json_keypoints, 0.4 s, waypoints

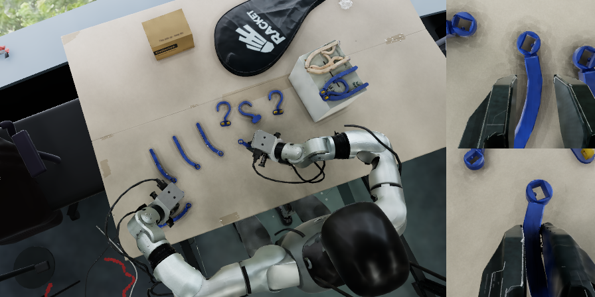R 301 52 47, 49 58 -65, 77 -64 1, 10. L 230 320 42, 19 -39 -90, -90 -44 0, 21. Camera 172 190 942, 17 -7 -98, -36 -93 0
{"right": {"points": [242.6, -17.1, 125.4, 289.2, 62.0, 46.7, 312.6, 42.5, 46.9]}, "left": {"points": [206.6, 367.0, 149.9, 211.3, 310.6, 42.1, 248.2, 328.8, 42.0]}}

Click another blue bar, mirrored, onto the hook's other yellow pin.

{"right": {"points": [179.9, -22.0, 122.2, 231.8, 53.6, 44.2, 247.0, 40.5, 44.2]}, "left": {"points": [206.5, 366.9, 124.1, 209.9, 310.4, 16.2, 247.4, 328.7, 15.9]}}
